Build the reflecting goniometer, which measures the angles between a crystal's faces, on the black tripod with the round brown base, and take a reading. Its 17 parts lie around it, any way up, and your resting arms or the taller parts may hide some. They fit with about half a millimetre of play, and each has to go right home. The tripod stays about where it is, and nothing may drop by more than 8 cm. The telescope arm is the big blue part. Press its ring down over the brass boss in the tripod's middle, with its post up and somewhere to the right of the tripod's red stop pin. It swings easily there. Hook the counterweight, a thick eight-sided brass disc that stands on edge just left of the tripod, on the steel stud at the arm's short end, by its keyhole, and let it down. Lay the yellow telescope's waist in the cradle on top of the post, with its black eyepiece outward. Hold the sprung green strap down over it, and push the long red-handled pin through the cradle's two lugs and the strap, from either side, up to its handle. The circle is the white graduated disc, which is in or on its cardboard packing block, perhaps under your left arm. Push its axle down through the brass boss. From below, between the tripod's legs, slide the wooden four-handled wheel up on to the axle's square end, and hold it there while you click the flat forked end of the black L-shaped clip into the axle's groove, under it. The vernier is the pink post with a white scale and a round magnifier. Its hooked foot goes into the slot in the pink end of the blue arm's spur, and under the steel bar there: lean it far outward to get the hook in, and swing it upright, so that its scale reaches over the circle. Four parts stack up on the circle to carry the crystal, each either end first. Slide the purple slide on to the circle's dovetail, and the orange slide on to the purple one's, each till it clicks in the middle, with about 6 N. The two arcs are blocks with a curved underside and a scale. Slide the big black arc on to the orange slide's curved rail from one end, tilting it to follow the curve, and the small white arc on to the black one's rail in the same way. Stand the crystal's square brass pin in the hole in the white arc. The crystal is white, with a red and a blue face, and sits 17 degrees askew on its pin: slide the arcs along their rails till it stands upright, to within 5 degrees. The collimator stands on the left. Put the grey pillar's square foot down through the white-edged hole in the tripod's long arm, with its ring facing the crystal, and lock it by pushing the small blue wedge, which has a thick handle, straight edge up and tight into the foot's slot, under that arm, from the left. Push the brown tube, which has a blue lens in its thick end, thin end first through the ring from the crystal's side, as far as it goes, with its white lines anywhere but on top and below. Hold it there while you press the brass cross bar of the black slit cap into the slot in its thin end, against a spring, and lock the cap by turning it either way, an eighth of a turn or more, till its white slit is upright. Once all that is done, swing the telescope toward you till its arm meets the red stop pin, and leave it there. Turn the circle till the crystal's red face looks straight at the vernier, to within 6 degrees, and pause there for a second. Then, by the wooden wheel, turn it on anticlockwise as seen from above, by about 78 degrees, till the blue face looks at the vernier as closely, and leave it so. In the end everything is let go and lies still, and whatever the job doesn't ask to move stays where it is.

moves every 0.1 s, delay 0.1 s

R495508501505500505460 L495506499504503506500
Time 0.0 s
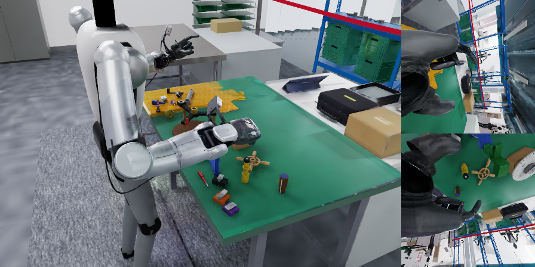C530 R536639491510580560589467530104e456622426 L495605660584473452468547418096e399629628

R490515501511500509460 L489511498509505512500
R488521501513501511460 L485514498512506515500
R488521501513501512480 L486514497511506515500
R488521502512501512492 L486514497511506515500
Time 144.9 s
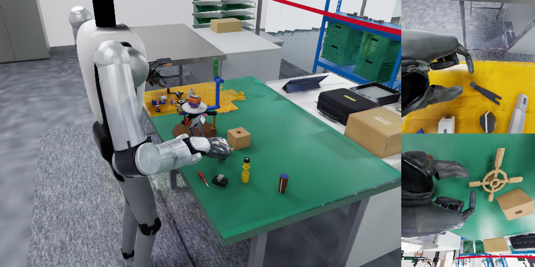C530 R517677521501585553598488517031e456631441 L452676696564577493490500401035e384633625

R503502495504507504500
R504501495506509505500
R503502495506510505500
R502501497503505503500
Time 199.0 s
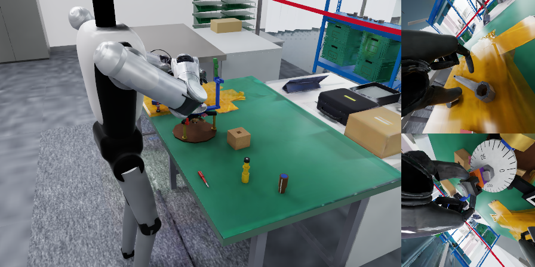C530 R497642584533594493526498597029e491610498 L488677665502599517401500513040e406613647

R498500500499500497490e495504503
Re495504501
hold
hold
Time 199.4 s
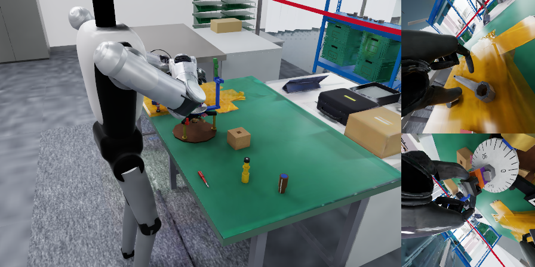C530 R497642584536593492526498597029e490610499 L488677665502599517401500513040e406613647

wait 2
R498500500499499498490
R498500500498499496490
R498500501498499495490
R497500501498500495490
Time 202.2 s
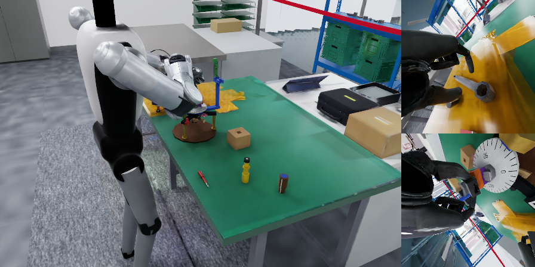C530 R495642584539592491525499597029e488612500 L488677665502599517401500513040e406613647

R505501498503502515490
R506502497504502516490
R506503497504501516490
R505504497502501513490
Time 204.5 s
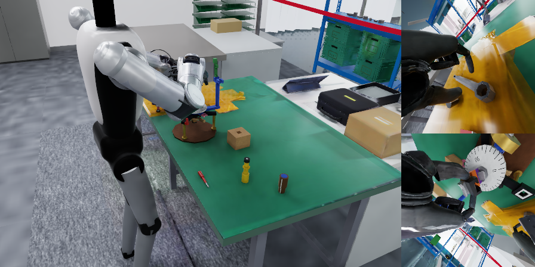C530 R495642585512599498525499597029e489612497 L488677665502599517401500513040e406613647

R498500501
R497500501
R497500501
R496500501
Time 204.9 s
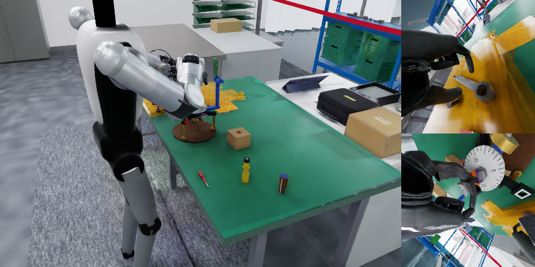C530 R494641585512599498525499597029e489612498 L488677665502599517401500513040e406613647

R495500501
R496500501e503497499
R498500501e504497499
hold
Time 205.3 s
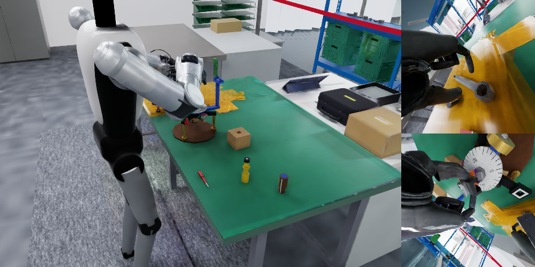C530 R493641585512599498525499597029e489612498 L488677665502599517401500513040e406613647

hold
hold
R503499498502500504490
R506497497503500507490
R506498497502500505490
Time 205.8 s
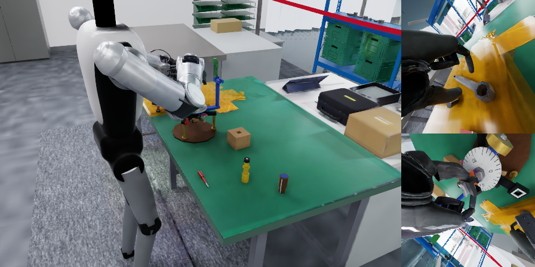C530 R493641585508600500524498597029e490612497 L488677665502599517401500513040e406613647

R506499499500501500490
R505499499499501497490
R505500499499501496490
R504500500499500495490
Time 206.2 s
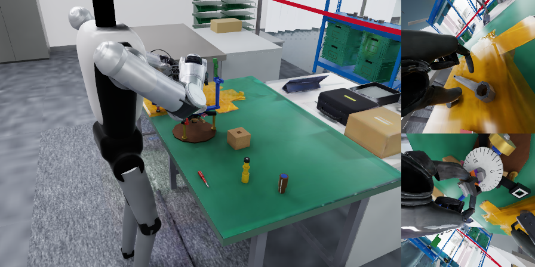C530 R494641584507600500525499597029e490612496 L488677665502599517401500513041e406613647

R505500499499500494490
R504500499499500493490
R504500499499501493490
R504500499498501493490
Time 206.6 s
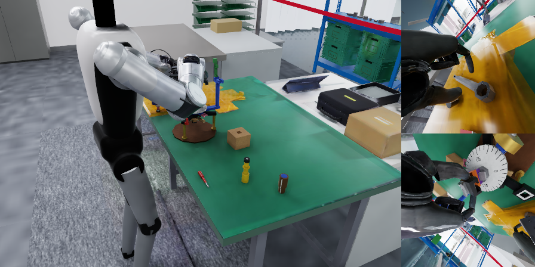C530 R496642584515599498524498597029e491611496 L488677665502599517401500513041e406613647

R504500499498500493490
R504500499498500492490
R505500499498501492490
R506500499497501491490
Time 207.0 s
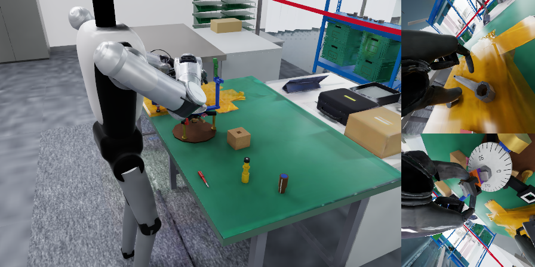C530 R496642584524597496524498597029e491611497 L488677665502599517401500513041e406613647

R507500498498501494490
R507500498499501497490
R506500498
R506500498
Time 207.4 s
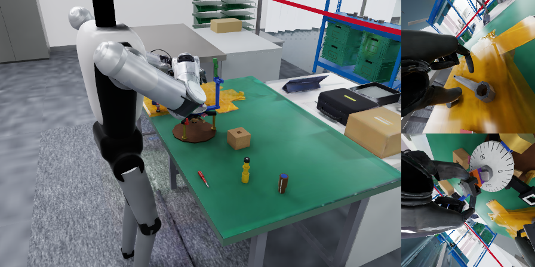C530 R496642584529596494523499597029e491610498 L488677665502599517401500513041e406613647

R506500498
R506500498
R506500498
R506500498
R503500499
R502500499
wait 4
R501500500500502500490
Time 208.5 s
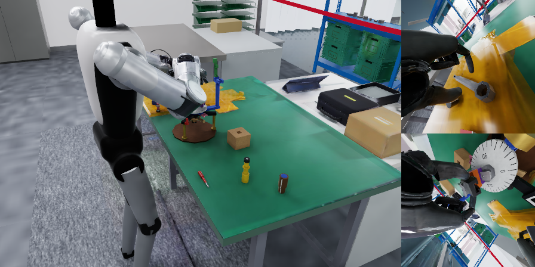C530 R497642584530595494524499597029e491610498 L488677665502599517401500513041e406613647

R499500500500504500490
R496500501500506501490
R493500502500507501490
R493500502501508502490
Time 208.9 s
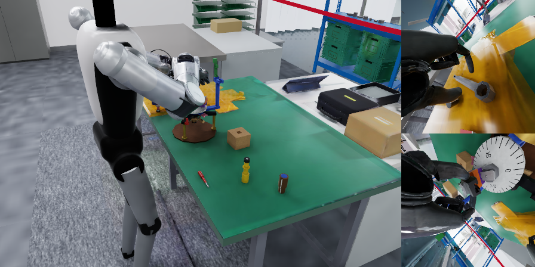C530 R499642583530595490534500594028e488612499 L488677665502599517401500513041e406613647

R493500503501508502490
R493500503501504502490
R493500503e492505504
R494499503e494503502
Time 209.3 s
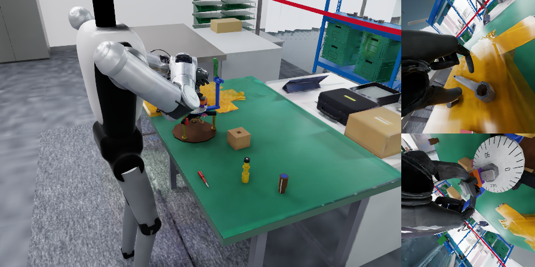C530 R499642583529595488541499591028e485614500 L488677665502599517401500513041e406613647

R493500503
R493500503
R494499503
R494499503
R493500503
R493500503
R494499503
R494499503
R494500503
R494500503
R494499503501499501520
R494499503501499501520
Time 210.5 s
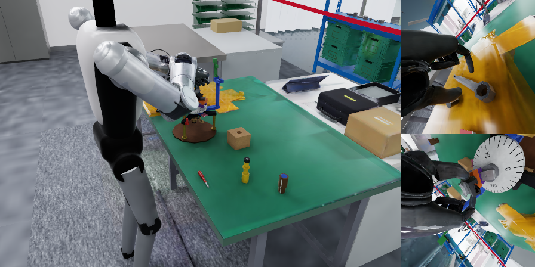C530 R499642583529595487542499591028e484615500 L488677665502599517401500513041e406613647

R493500503501499501517
R494499503501498501505
R494498503
R495497503
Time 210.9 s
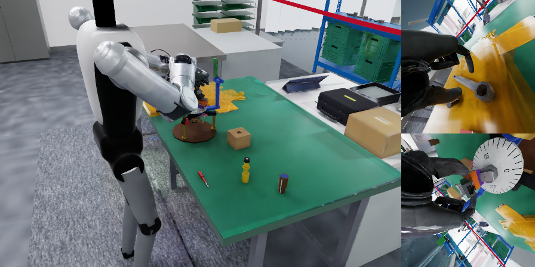C530 R499643582529595487541500591039e484615500 L488677665502599517401500513041e406613647

R495497504
R495498504
R495498503
R494498503
R494498503
R494498503
R495498504
R495498504
R496499503
R496499502
R496499502
R496499502
R497499502
R497499502
R497499502
R497499502
R497499502
R497499502
R497499502
R498499502
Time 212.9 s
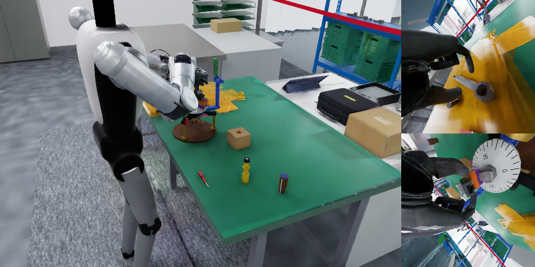C530 R498642583529595488541499591039e484615500 L488677665502599517401500513041e406613647

hold
hold
hold
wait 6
R500494500500501501519 L498497492494497498509
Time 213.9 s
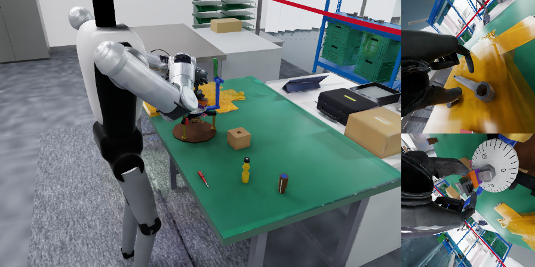C530 R497642583529595489540499592039e484615501 L488677665502599517401500513041e406613647

R501488500500501501519 L496494484486494497509
R503482501504500507511 L493493480483493496506
R504480502507500513500 L493493480483493496500
R507481501507501515500 L493494480483493497500
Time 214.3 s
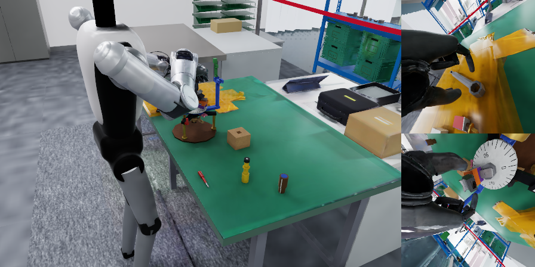C530 R497637584521597492540499592055e484614501 L487674659506600498400506504047e401615647

R507482501507501516500 L494494481483493497500
R508485499507502516500 L494494480483493496500
R509488497508502516500 L493494480483492496500
R510495493508501517500 L492494480483493496500
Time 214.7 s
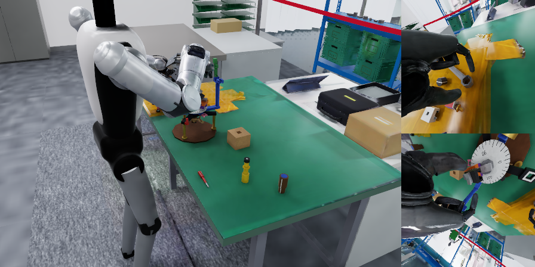C530 R499630585497600503541499591055e486613500 L485671651513596474401511492047e395619646

R512501489507501517500 L493494479482493496500
R513505486506502516500 L494495478482493497500
R513507485507502516500 L494495477482493497500
R513508484507501517500e510502477 L494494478483493496500
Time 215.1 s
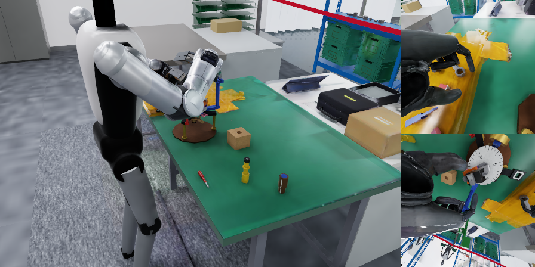C530 R502629581474595514542498591055e488614494 L482668643522586453403512478047e389623642

R513509484506501517500e510500478 L494494478483493496500
R515509483506502516500 L494494478482493496500
R513507484507502516500 L494494478482493496500
R513508484506502517500 L494494478483493496500
